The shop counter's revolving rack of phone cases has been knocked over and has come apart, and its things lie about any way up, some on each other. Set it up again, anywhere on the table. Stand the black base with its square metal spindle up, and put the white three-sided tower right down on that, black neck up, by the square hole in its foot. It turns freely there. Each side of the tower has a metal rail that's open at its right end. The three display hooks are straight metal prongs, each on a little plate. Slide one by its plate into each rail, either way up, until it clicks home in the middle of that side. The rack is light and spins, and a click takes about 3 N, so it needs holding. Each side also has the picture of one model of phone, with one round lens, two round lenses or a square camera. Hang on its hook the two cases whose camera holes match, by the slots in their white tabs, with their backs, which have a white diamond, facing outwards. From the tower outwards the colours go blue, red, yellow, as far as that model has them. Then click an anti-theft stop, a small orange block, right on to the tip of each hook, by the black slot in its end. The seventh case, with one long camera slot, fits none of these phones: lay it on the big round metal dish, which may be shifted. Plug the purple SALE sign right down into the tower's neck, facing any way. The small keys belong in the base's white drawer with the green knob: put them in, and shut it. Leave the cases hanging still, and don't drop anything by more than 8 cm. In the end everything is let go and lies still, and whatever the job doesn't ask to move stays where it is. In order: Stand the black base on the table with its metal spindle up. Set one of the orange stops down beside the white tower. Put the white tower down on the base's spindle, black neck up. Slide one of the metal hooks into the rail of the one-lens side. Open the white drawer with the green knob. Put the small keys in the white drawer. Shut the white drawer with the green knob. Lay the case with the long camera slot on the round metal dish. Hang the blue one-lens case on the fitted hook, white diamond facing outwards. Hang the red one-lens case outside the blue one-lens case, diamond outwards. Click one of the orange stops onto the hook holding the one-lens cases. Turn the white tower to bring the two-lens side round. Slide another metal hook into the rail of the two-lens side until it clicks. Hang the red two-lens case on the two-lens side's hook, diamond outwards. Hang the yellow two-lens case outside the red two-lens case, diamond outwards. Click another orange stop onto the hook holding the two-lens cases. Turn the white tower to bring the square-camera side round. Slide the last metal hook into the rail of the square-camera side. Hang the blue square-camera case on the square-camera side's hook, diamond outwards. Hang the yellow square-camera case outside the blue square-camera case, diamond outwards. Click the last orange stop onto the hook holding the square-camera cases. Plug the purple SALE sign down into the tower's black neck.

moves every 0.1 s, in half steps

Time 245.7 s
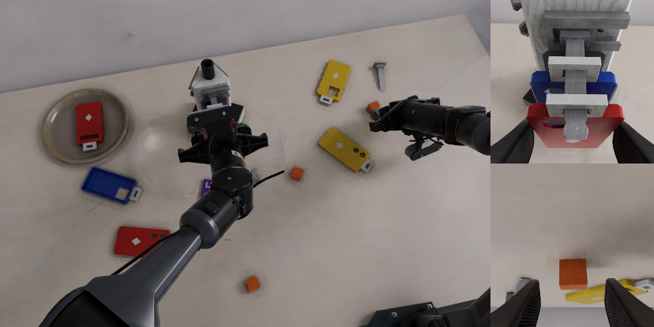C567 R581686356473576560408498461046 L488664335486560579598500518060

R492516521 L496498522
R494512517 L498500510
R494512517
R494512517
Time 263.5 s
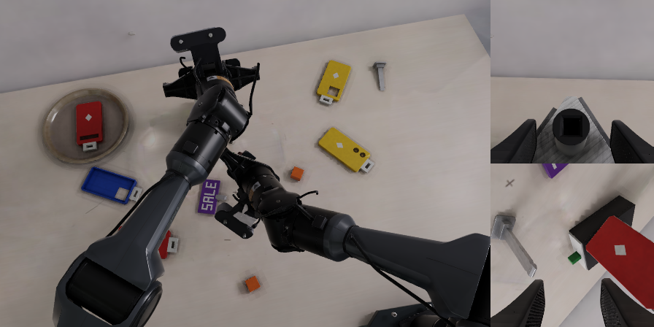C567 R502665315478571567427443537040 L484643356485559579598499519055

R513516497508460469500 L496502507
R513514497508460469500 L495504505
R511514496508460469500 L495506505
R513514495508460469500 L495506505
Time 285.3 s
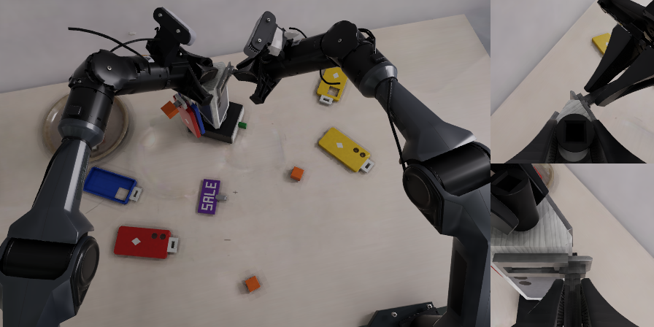C567 R500652359427563525532500595011 L486643356563558552564500423024

R492498480
R492500482
R490500478500496498490
R489498475
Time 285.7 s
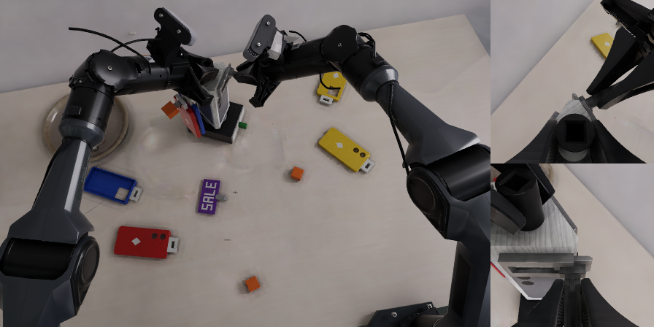C567 R500652358427563526533498594011 L486643356563558552564500423024

R484498468
R481500463
R478500461500494500490 L497498504
R476500456498492500490 L495498503
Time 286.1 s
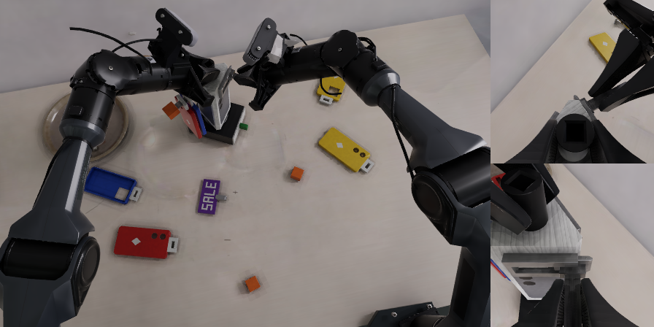C567 R500652356428563528534497594011 L486643356563558551563499423024

R474500456498492502490 L495498505
R477500463 L495500503
R481500472 L497498504
R484500478 L497500504
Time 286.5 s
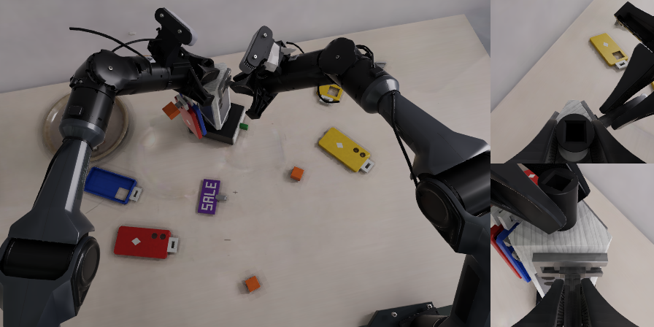C567 R498652352427563527533499594011 L486643356563558551564499423024

R487500485 L497500504
R486500487
R486500487
R486500487
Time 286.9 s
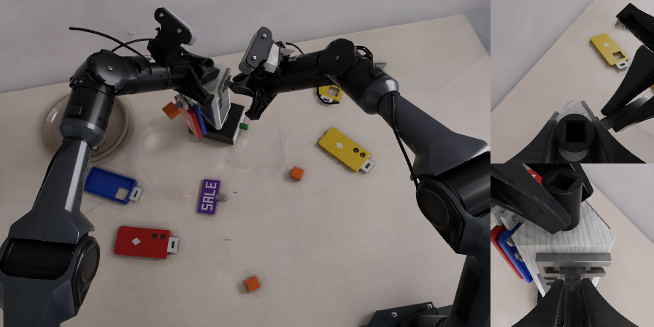C567 R497652352427563526533498595011 L486643356563558552564498424024

R488500487
R495500495
R497500495
R497500495
R496500497
R496500497
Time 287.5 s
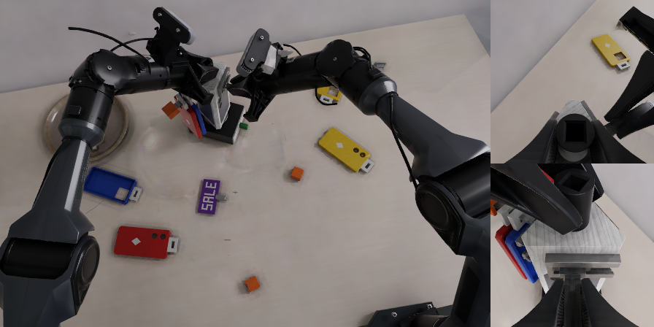C567 R497652351427563526532498595011 L486643356563558552565498424024

hold
hold
hold
hold
L500500498500500500530
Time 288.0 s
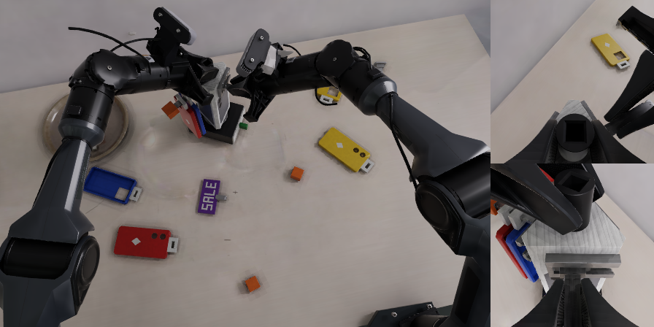C567 R497652351427563526532498595011 L486643356563558552564499423027

L500500500500500500530
L500500498500500500524
R509502508 L503502495496500499505
R510502510 L504502493
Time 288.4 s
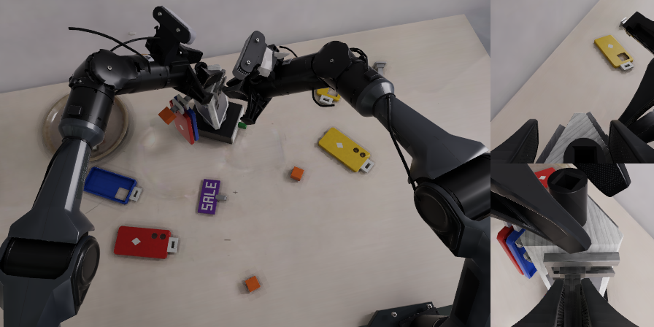C567 R495651349426563524530498595011 L485643357562558553565501424053

R510502510 L504502493
R510502510 L501502494
R509502508 L493494486
R507502506 L486484481
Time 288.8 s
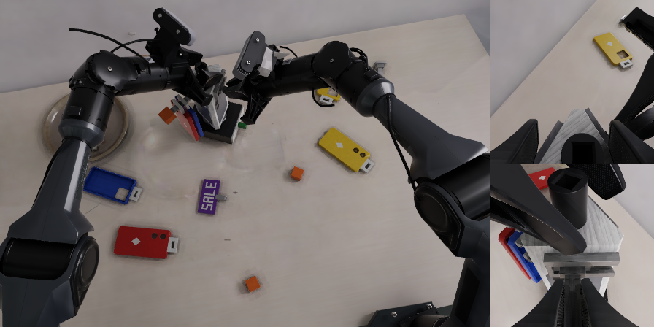C567 R495651349426563524530498595011 L485644356562559552565500424053

R505502503498510498490 L475472472
R504504501498516498490 L463460470
R501504496498524500490 L453452462
R497502493500530498490 L448448456
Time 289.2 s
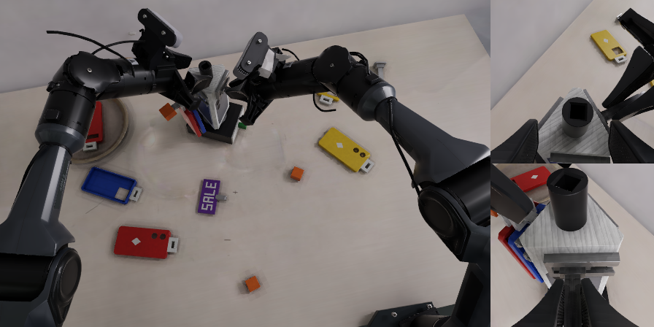C567 R496652349429564529538500593011 L480639351562559552565499424053

R493502492502532498490 L446452444498500498500
R495502493502534498490 L448458436496498497500
R497502493502532498490 L454464437494498499500
R497502495502530498490 L457472434494496499500
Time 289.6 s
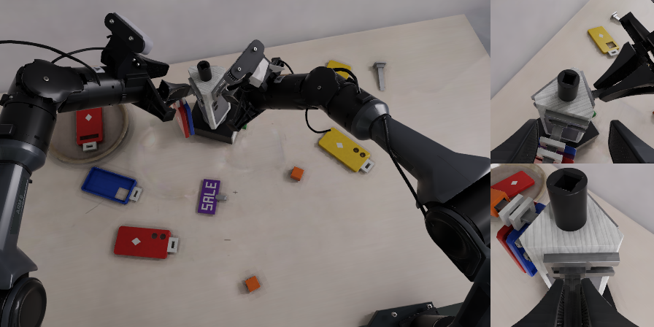C567 R495652347435564541553500585011 L472632341561560551566496425053

R496502497502528498490 L458476428494494499500
R498502498502526498490 L455482423494492499500
R500502498502518498490 L468484448496494499500
R500502498505514497490 L468488448498492498500
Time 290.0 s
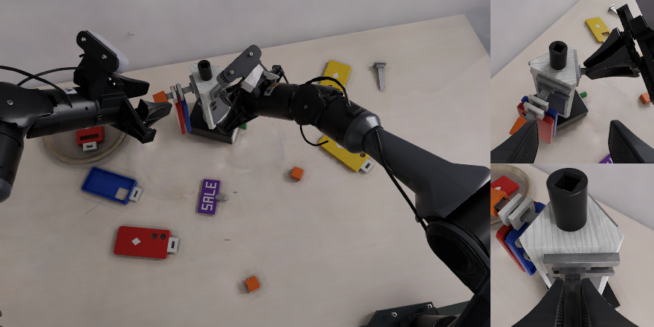C567 R494652345441565548564501577011 L465629330559562551569494428053

R500502500505512497490 L463492441496490497500
R498502500504514499490 L453494429496488499500
R500502500504512499490 L463490453498490500500
R498502500504510499490 L463490453500488500500
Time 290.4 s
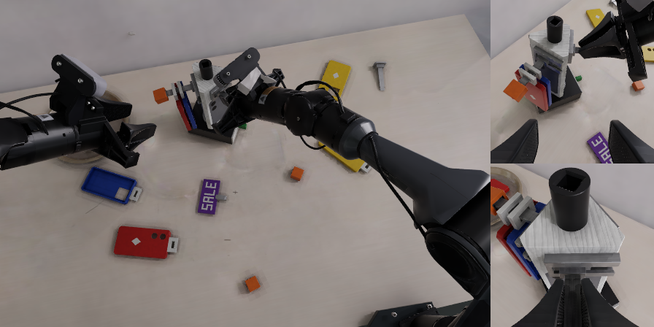C567 R494652345445565553569500572011 L460628319557563553573491432053

R498500500504510499490 L456494446500486500500
R496500497504510499490 L448498434498482500500
R498500498504508499490 L458496455502486500500
R496500497504508499490 L458496457504484501500
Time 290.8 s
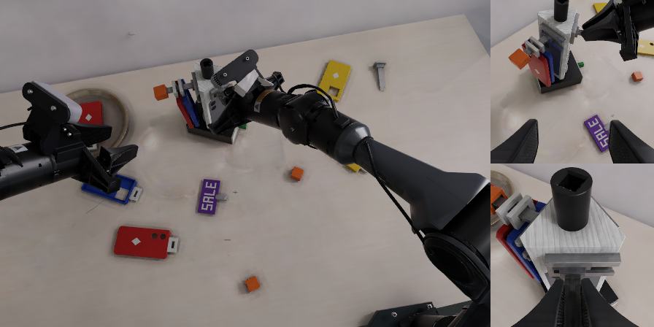C567 R494652345448565556573500568011 L453628309552564556578490438053

R496500497504508499490 L451496451504482503500
R496500497504508499490 L441496441504480501500
R496500497504506499490 L456496458504484501500
R498500498502506500490 L454498458505482503500
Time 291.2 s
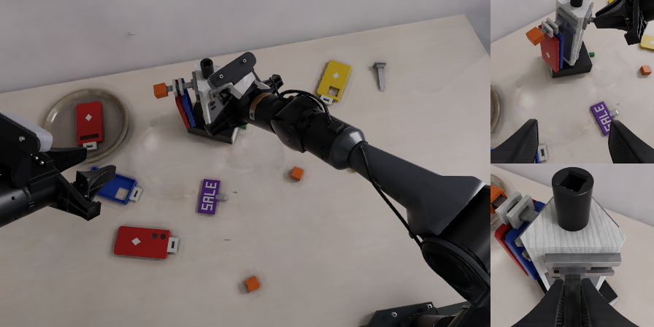C567 R493652344452565559576499564011 L446628301546564561584491446053

R496500497502508500490 L449498453505480503500
R496500497502510498490 L438498442507476504500
R498502498502506498490 L453498460505482503500
R498502500502508498490 L454500458507480504500
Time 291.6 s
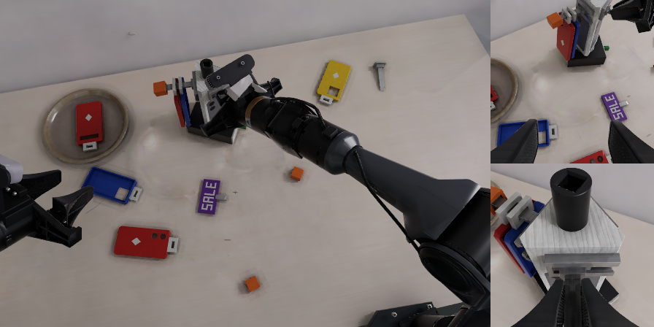C567 R493652344454565561580500560011 L438628292538563568589494456053

R496502499502510498490 L447502452507476504500
R494500499502514498490 L436506442509470504500
R496500499503508496490 L455502460507478504500
R494502499503512496490 L455506460505478503500
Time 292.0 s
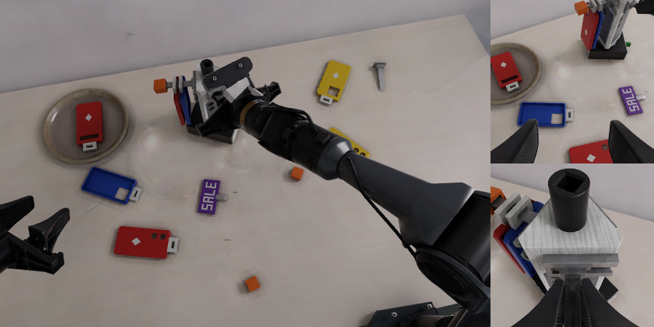C567 R492652343459565564584499554011 L430629283527562574595497468053

R492500498502516498490 L448512455505472503500
R492500500502522498490 L444516447505468505500
R494502501502514498490 L460510465505478503500
R494500501502514498490 L467514473504482503500
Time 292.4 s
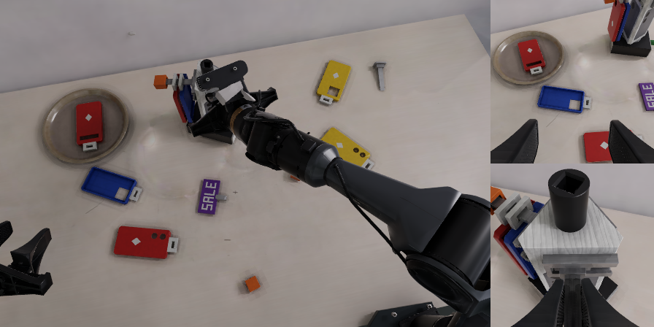C567 R491652342466565568589499545011 L423631276515561578598499482053

R492500500502514498490 L469520473502484500500
R494500501502516498490 L471522474500482500500
R494500501502514498490 L474518478500484500500
R495500503503510496490 L479514483500486500500
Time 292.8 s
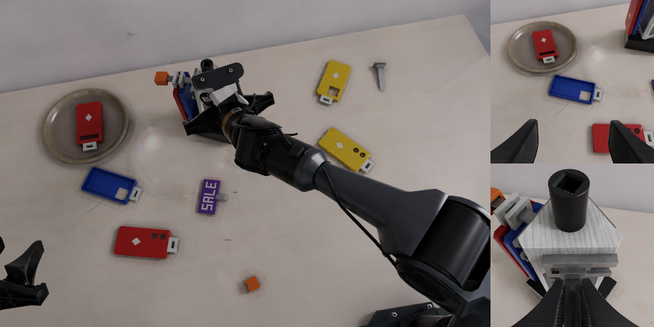C567 R490652342472565571593499537011 L419635272509561579599499490053

R495500503503508496490 L480512486500488500500
R496500501505506497490 L482510486500490500500
R498500502504506499490 L484510487500492500500
L488506491
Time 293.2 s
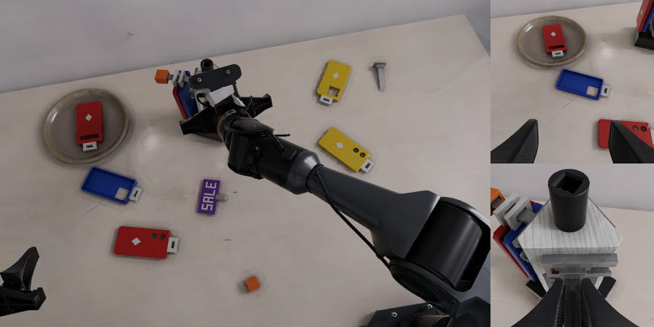C567 R490652342475565572594499533011 L416636269505562579600498495053

R493500503502516498490 L493504496
R487498501503526496490
R488498500503526496490
R492500500503516496490
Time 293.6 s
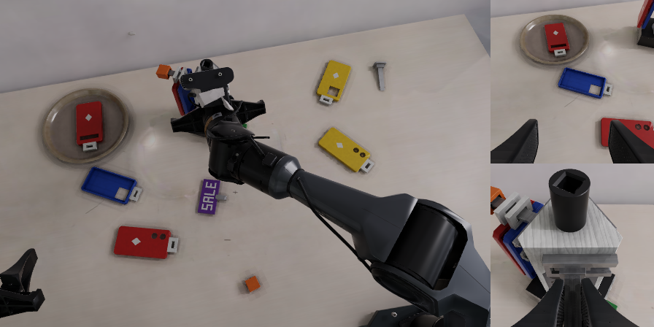C567 R488652341485565574598499521011 L416637269504562579600499496053

R496500501502506498490
R497500504
R497500504
R495500503
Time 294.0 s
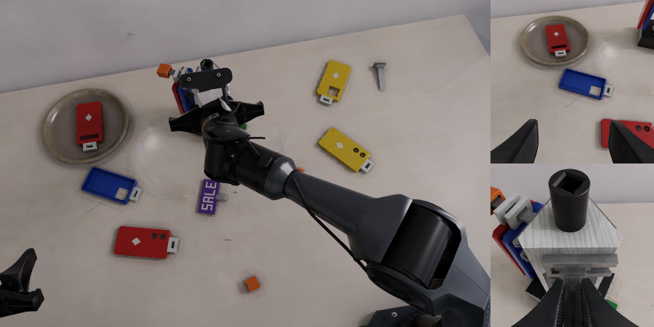C567 R488652341486565575598499519011 L416637269504561579600499496053

R495498503
R497500504
hold
hold
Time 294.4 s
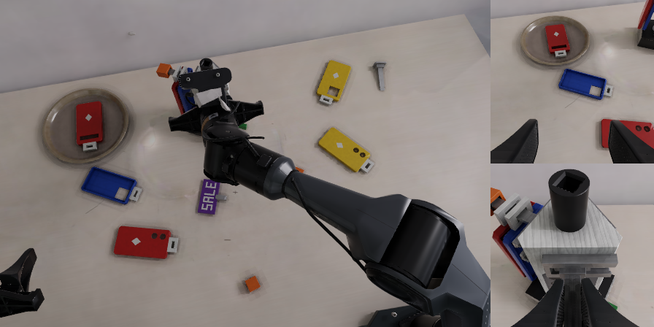C567 R488651341486565575598498520011 L415637269504561579600499496053

hold
hold
hold
hold
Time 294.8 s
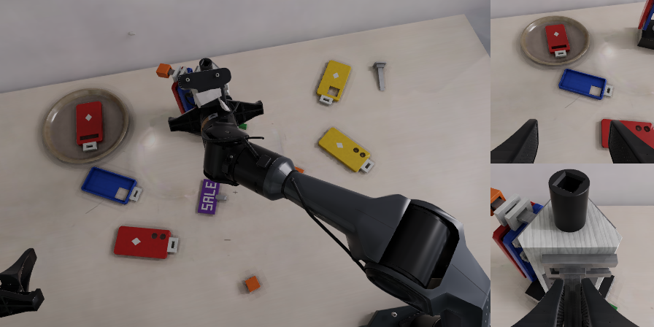C567 R488651341486564575598498520011 L415637269504561579600499496053

hold
hold
hold
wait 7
R500500500500500500522 L510502500497506504528
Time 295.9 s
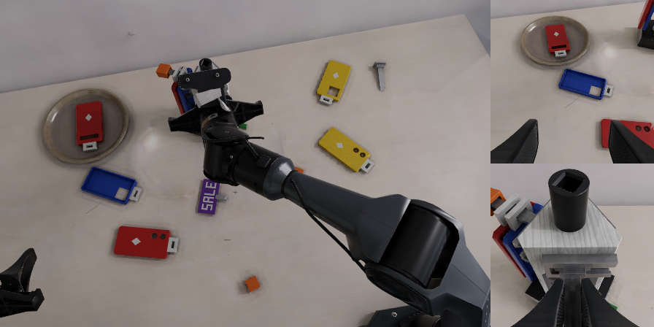C567 R488651341486564575598498520014 L416637269504561579600499496059

R500500500500500500522 L518504502494512507528
R502494490500500500516 L528510502490520510515
R502488482 L535512501487526514500
R507482475498502502500 L540514502484532519500
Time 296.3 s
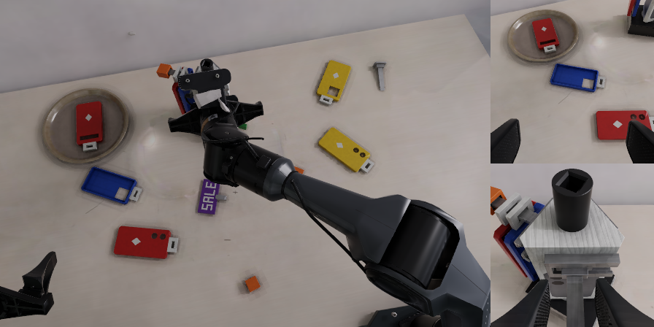C567 R488652341486564575598498520032 L419638269508564576599503488080

R508474469 L542516503483536523500
R512464464 L542518503481538523500
R515462456 L540520504481538523500
R513474466 L538522506481538523500
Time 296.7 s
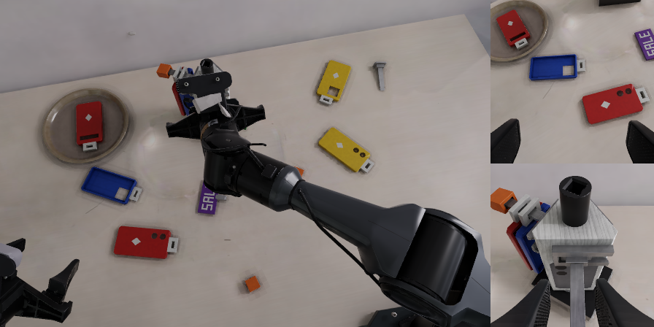C567 R488647336486564576598498520032 L427641269515573567593512465080

R508486479 L536524505479540524500
R508496489 L531524508479538524500
R508500493 L529526510481538525500
R508500493 L528528512481538525500
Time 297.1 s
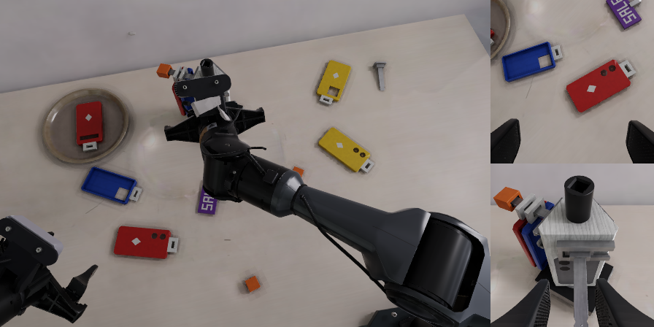C567 R488645334485564575598498521032 L434647270520584551579517440080

R508498493 L528528512480538527500
R507498495 L527530516480538527500
R505496497 L527532518480538527500
L527534520482538527500
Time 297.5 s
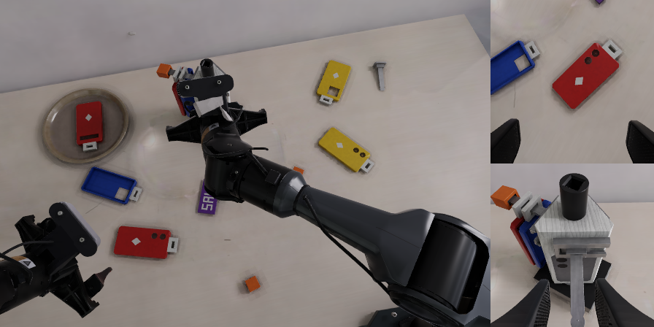C567 R489645333486565575598499520032 L439653272518592535560518422080

L527536520482538527500
L528538522482538527500
L530540523482538527500
L532544523482538527500
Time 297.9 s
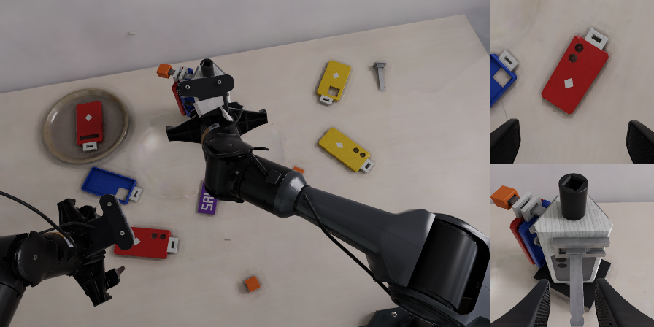C567 R489645333486565575598499520032 L444661275511597521538515409080

L532546523484538527500
L532550523484538527500
L534552523484538527500
L532550523486536528500
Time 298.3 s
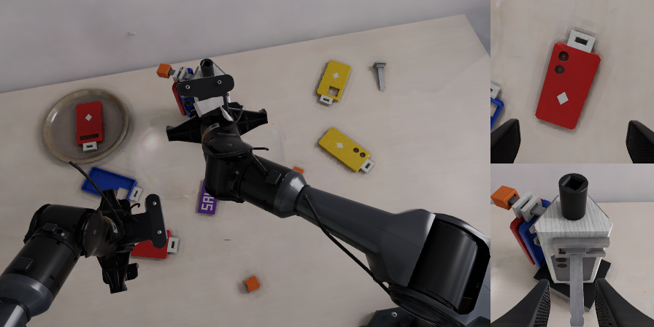C567 R489645333486565575598499520032 L449669278502599510518509402080

L530546521489532524500
L525538517492526521500
L520530514494520517500
L516524511497516514500
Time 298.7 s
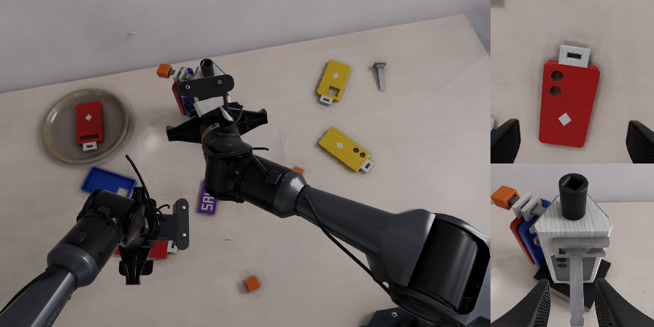C567 R489645333486565575598499520032 L454678280492600503501503400080

L512518511498514512500
L510514510498512510500
L510510510500512508500
L511510508500510508500
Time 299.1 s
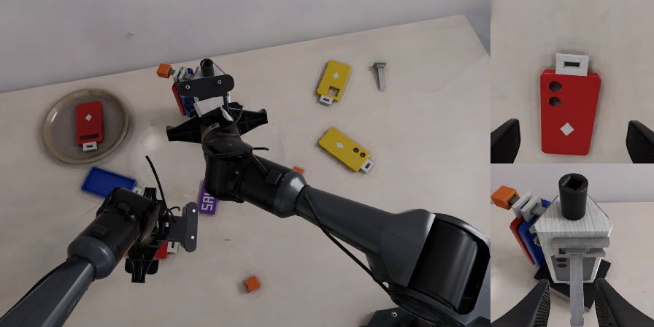C567 R489645333486565575598499520032 L455681280488599501494500400080

L511510508498510508500
L510510510498510508500
L507506508501508506500
L505500507501504504500
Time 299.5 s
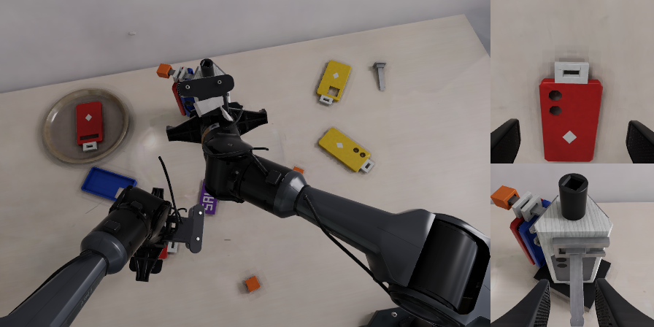C567 R489645333486565575598499520032 L456683281485599500491498400080

L503498507
L503496507
L501496504
L501496504
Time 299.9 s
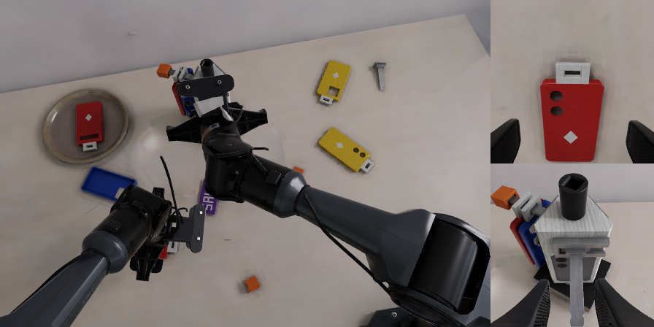C567 R489645333486565575598499520032 L457683281485599500490498400080

L501496504
L502498502
hold
hold
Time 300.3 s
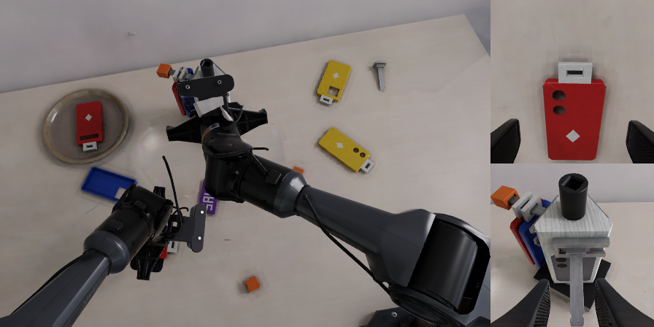C567 R489645333486565575598499520032 L457683281484599501490499401080

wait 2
L496516499
L490532500
L490542500
L490542500
L491528502
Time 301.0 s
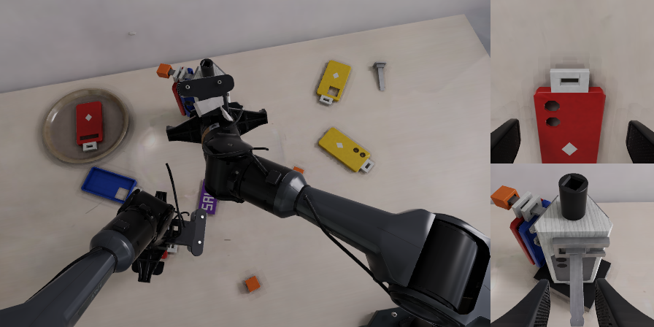C567 R489645333486565575598499520032 L456687281483599499489498401080

L491524502
L491524502
L491524502
L493518503
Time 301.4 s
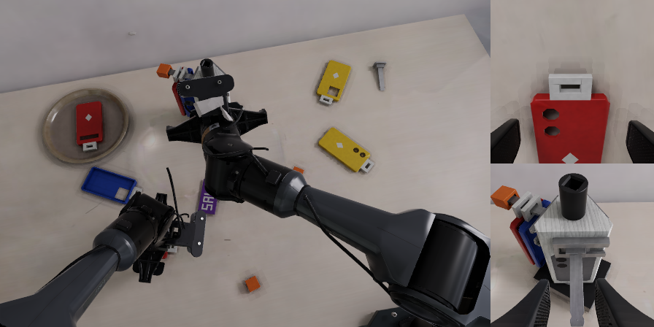C567 R489645333486565575598499520032 L455691281483599500489498401080

L493516503
L492518500
L492522500
L492520500
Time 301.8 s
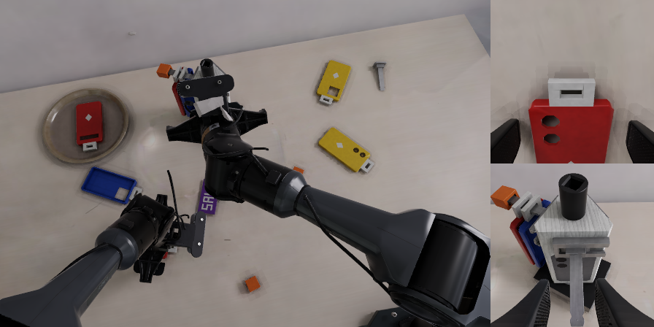C567 R489645333486565575598499520032 L455693281483599500489498401080

L492514500
L492508500
L494506501
L494506499
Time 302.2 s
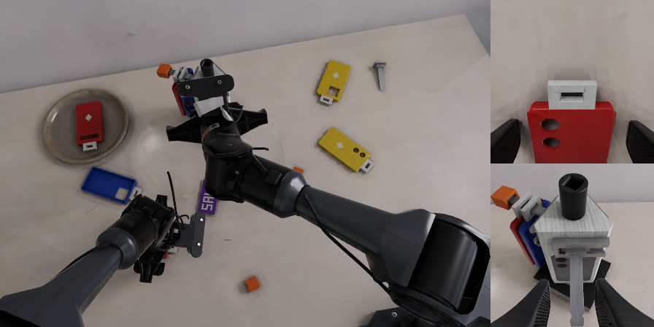C567 R489645333486565575598499520032 L455694281483599500489498401080

L494506499
L496504499
L496502499
L496502499
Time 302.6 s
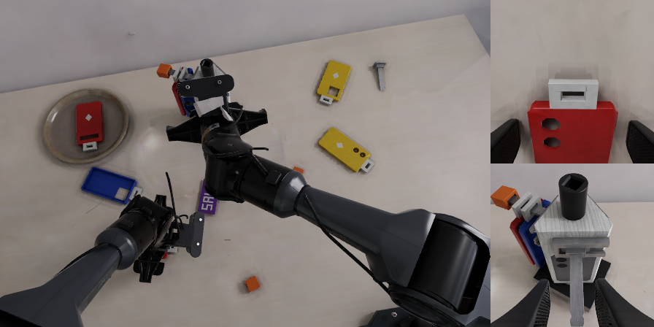C567 R489645333486565575598499520032 L455694281484599501489499401080

hold
hold
hold
hold
R500500500500500500540 L498502498500500502460
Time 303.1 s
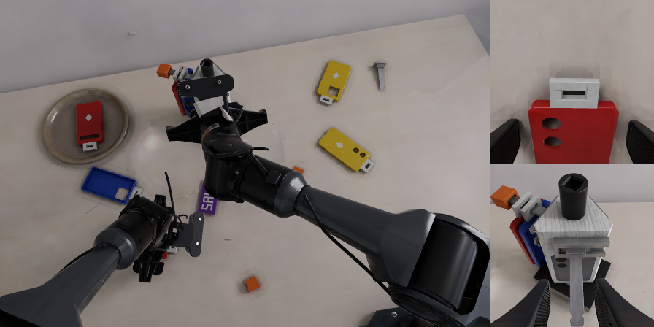C567 R489645333486565575598499520040 L454695282484599501490499401073

R500500500500500500540 L498502498500500502460
R500502500500500500532 L500502498498500502460
R500500500500500500512 L503498496498500500460
L503498496498500500460
